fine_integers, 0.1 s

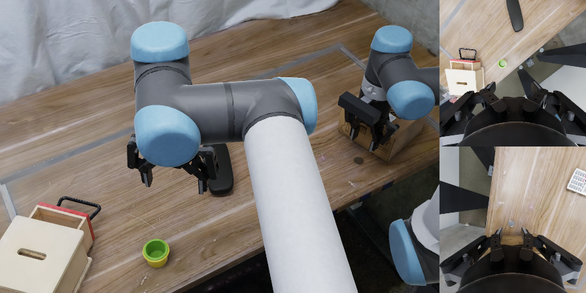R 387 -274 77, 1 0 -100, 98 22 1, 44. L 330 245 295, -2 0 -100, -66 -75 2, 85. Camera -208 477 1013, 59 -35 -73, -51 -86 0
38702,-27425,7689,19539,24465,58,4450,32951,24493,29501,29291,-11035,-328,8492

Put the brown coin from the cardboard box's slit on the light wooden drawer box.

38564,-27337,6370,19427,24691,86,4469,32947,24495,29495,29291,-11035,-330,8491
